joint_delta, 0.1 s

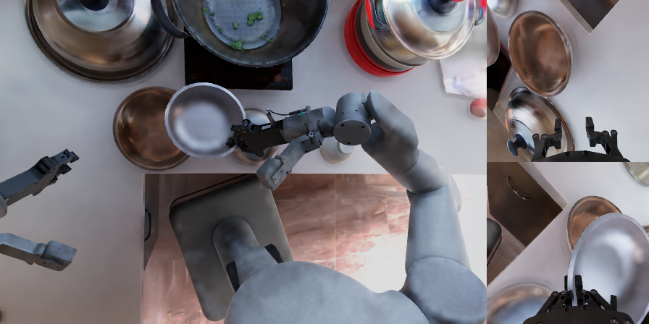R joints 32 44 -34 -115 0 14 71, 366 -26 145, 10 72 -68, 82 33 47, 5. L joints -72 76 69 -92 -2 -52 -62, 430 301 173, 25 -52 -82, -34 74 -58, 31. Camera 356 82 766, -6 -18 -98, -32 -93 19

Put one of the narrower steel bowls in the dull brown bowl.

R624407377544467621495495 L500500500500500500500501
